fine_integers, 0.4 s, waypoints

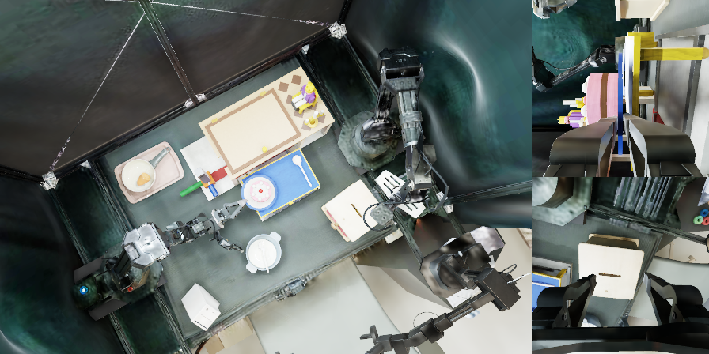R -197 -365 237, -4 12 -99, -96 -26 1, 62. L 14 16 102, -2 -100 0, 1 0 -100, 4. Camera -109 9 1459, 12 -7 -99, -48 -88 0
-19663,-36495,23675,-24357,18628,1667,6240,1416,1619,10209,-319,-22157,22182,361

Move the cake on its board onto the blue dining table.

-19639,-36476,23674,-24346,18625,1664,6236,1491,1729,9392,-310,-22187,22128,0
